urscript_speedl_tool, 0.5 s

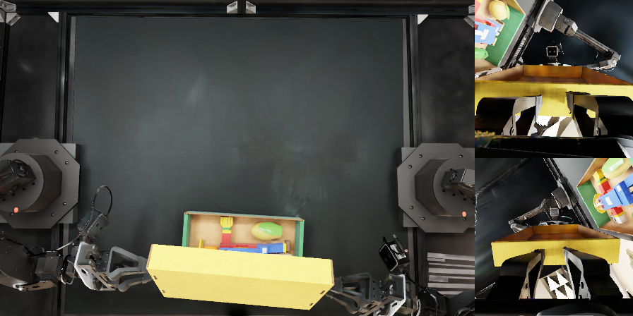R 158 636 -181, -97 10 24, -5 85 -52, 25. L -152 640 -156, 100 6 5, 3 -85 52, 24. Camera 847, 0 100 7, 100 0 0

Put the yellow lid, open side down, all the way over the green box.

speedl(in_tool([-0.003, 0.008, 0.004, -0.17, 0.44, 0.48]), a=5) # right
rq_move(165) # right
speedl(in_tool([0.003, -0.017, 0.004, 0.13, 0.41, -0.49]), a=5) # left
rq_move(166) # left
